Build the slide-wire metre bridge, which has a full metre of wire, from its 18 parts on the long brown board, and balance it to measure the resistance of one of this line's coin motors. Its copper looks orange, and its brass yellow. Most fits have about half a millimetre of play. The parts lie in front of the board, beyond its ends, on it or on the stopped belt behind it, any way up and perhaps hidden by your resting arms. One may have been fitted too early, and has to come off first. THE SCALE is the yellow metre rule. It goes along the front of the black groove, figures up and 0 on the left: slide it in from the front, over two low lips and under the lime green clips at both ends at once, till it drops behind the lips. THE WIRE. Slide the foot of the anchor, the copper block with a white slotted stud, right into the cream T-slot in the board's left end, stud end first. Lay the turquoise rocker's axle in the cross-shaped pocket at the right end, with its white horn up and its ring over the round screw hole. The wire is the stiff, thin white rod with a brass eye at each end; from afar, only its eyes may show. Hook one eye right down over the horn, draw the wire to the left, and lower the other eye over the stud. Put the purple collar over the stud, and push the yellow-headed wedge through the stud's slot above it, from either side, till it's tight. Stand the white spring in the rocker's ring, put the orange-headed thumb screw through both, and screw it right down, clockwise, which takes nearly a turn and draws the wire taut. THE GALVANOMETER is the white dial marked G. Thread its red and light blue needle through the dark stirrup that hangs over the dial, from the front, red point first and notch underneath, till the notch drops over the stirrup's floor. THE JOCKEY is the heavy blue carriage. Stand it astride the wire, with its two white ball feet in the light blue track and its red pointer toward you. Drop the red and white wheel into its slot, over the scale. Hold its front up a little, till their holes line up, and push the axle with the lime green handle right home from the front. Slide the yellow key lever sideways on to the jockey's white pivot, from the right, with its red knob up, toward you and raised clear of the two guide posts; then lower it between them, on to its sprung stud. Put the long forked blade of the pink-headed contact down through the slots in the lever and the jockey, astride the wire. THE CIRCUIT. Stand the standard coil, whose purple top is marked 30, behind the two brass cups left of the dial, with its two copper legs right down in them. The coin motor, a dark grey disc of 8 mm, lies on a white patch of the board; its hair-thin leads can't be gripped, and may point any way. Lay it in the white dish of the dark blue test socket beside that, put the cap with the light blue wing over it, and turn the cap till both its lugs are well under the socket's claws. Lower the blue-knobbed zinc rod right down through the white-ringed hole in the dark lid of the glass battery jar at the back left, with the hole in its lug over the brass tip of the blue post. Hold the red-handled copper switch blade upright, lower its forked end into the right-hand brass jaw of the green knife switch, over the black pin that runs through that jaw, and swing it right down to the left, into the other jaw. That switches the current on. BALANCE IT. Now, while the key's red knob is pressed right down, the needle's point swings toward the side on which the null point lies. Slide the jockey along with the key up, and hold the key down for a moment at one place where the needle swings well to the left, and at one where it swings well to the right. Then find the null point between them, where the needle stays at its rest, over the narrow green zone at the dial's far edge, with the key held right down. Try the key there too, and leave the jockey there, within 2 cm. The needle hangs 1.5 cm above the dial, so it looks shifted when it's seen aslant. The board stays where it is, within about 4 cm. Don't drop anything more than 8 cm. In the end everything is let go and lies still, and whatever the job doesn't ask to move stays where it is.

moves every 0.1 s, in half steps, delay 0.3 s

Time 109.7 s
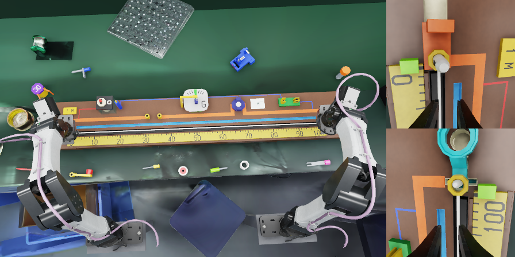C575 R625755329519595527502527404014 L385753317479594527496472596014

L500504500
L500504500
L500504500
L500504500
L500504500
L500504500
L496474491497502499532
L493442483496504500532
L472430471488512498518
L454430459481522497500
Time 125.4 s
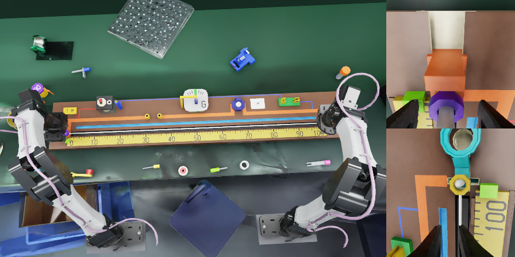C575 R625754329518594528502528404014 L378761317501600503495497600047

L499444503
L504466494
L502470495
L500470500
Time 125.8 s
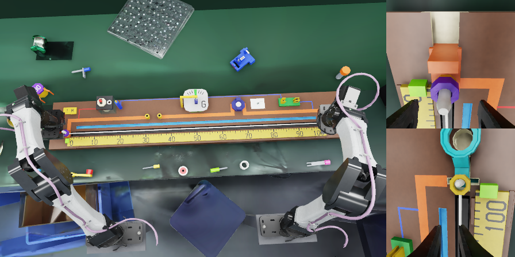C575 R625754329518594528502528404014 L378756317501600502495498600047

L498470501
L497472503
L497474503
L498478505
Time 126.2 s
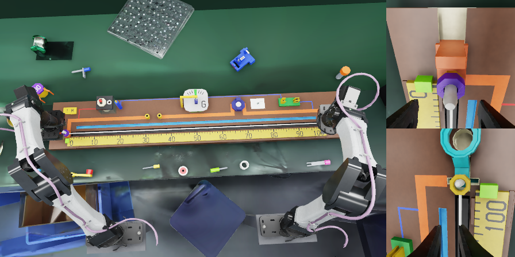C575 R625754329518594528502528404014 L379755316502600501495500600047

L499486503
L499496503
hold
L500506500
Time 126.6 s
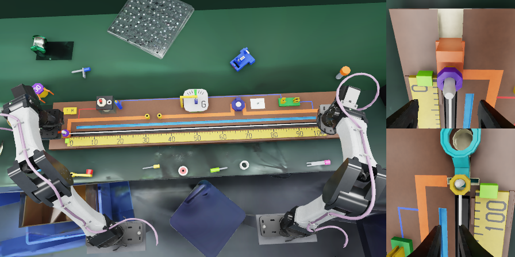C575 R625754329518594528502528404014 L378752317501600502495498600047

L500506500
L500506500
L500506500
L500504500
L500504500
L500504500
L500504500
L522480490501500497489
L541456480503502497489
L570456474503502492493
L592462476506502489500
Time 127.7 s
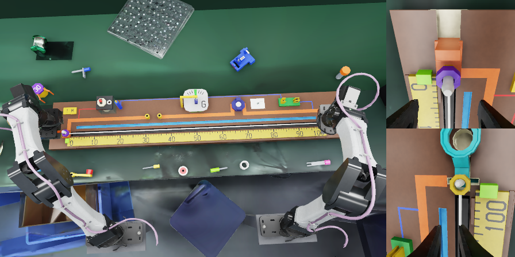C575 R625754329518594528502528404014 L378751317501600503495497600045

L590482481505502487500
L591498478504500485500
L588504477505500487500
L592500476507498486500
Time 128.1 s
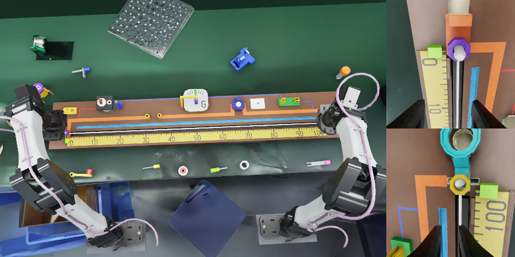C575 R625754329518594528502528404014 L385746314501600504497496600037

L594494477508498488500
L593494479510498487500
L593498477507498486500
L592500476504498485500
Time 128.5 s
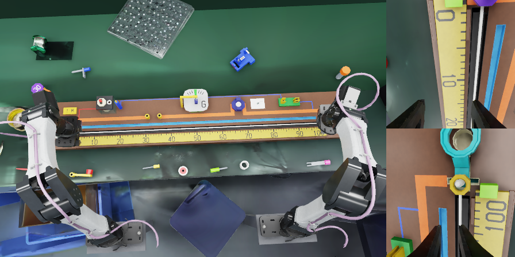C575 R625754329518594528502528404014 L400746308507600504499496600037

L594500475504498485500
L594500475504498485500
L595500472502496484500
L595500472502496484500
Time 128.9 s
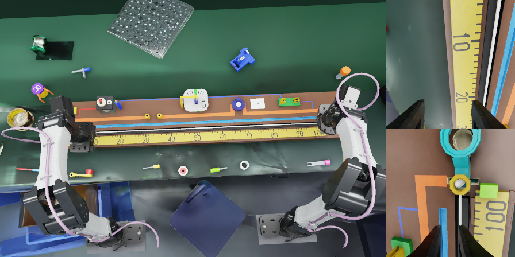C575 R625754329518594528502528404014 L414745304510599505501494600037

L594502470499496483500
L596506470499496483500
L594508470497496484500
L592510471497496484500
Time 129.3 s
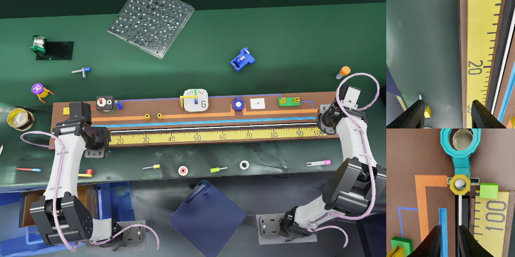C575 R625754329518594528502528404014 L426745300514599506502493600037

L592516471495496483500
L592522471495496483500
L588526471495494483500
L580534474495494485500
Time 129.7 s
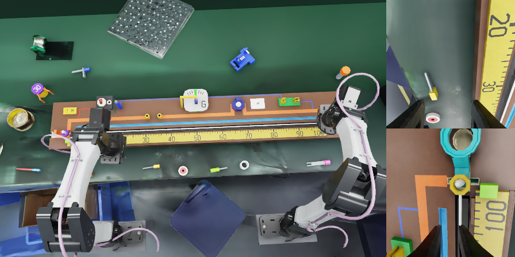C575 R625754329518594528502528404014 L442746294520598505504494600037

L567538480496494486500
L556538484497494488500
L547534488497494488500
L537526490498494490500
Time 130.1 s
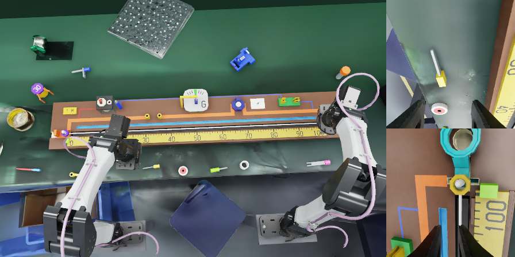C575 R625754329518594528502528404014 L454751290524597502505497600037

L529528492496496491500
L525528492494496492500
L519530489495498493500
L519532488493498494500
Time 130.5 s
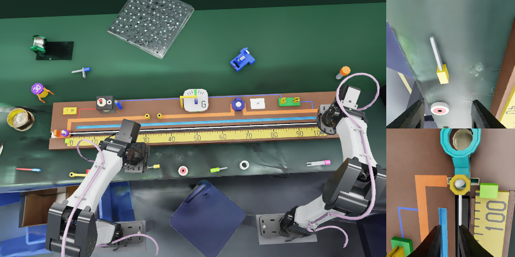C575 R625754329518594528502528404014 L460755288526596503504496600037

L518532486493500494500
L518532486493500494500
L518532486493500494500
L516528487491500495500
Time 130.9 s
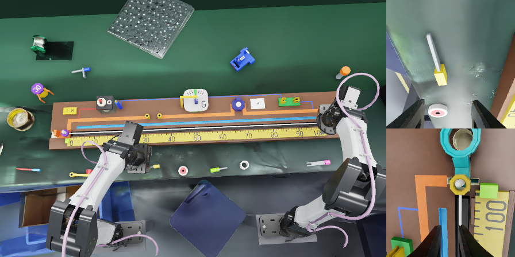C575 R625754329518594528502528404014 L461757288527596504503495600037

L512522488491500495500
L510516487491498495500
L510514487491498495500
L509512485491500495500
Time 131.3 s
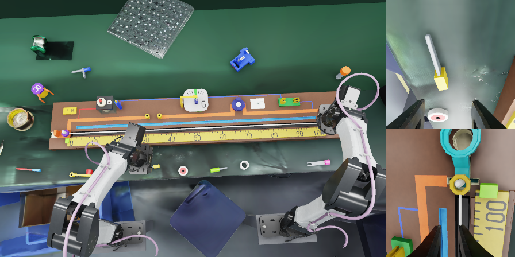C575 R625754329518594528502528404014 L463760288527596504503495600037

L509514485491500495500
L507512486493500494500
L506508489494500496500
L504502494
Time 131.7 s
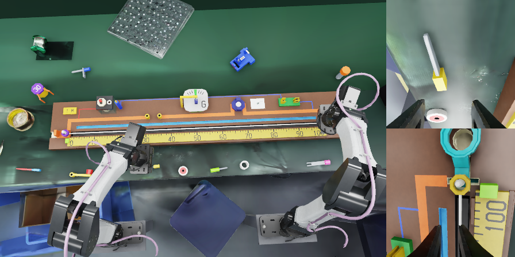C575 R625754329518594528502528404014 L463760288527596504503495600037

hold
hold
hold
hold
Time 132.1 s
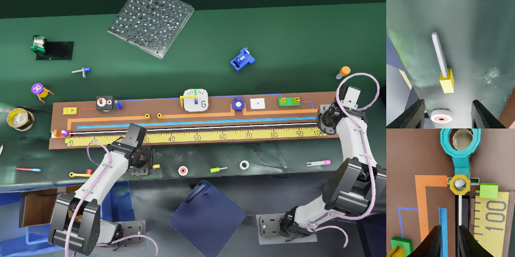C575 R625754329518594528502528404014 L464762286530596501503498600037

L508520499500498500500
L516540497500494500500
L520556496
L518560501
L512536512506496498500
